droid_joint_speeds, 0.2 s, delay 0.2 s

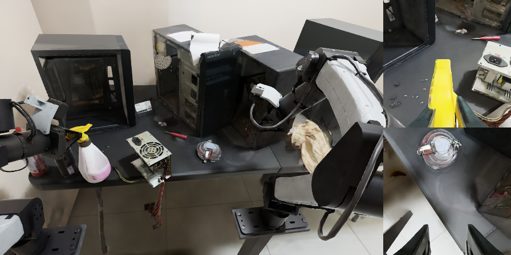R joints -20 56 63 -80 -24 -74, 187 -303 222, 39 30 -87, 81 -56 17, 32. L joints -1 20 26 -36 26 12, 203 231 195, 77 -45 -44, -49 -87 3, 16. Camera -244 -3 566, 77 -15 -62, -14 -99 7

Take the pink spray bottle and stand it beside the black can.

[0.00, 0.00, 0.00, 0.00, 0.00, 0.00, 0.67, 0.01, -0.01, 0.00, -0.01, 0.01, 0.01, 1.00]
